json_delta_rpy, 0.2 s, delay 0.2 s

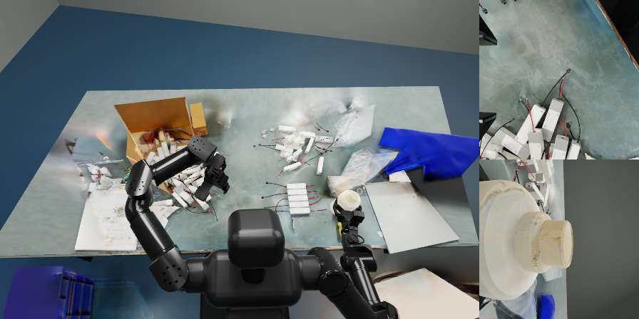R 363 -493 142, 96 -20 -19, -20 -98 1, 85. L 398 127 238, 0 0 -100, 51 86 0, 70. Camera -95 48 1373, 49 -2 -87, -2 -100 1

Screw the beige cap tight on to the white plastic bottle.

{"right": {"position": {"x": -4.8, "y": -28.8, "z": -0.9}, "rotation": {"roll": 0.1, "pitch": 0.1, "yaw": -2.7}, "grip": 0.42}, "left": {"grip": 0.66}}
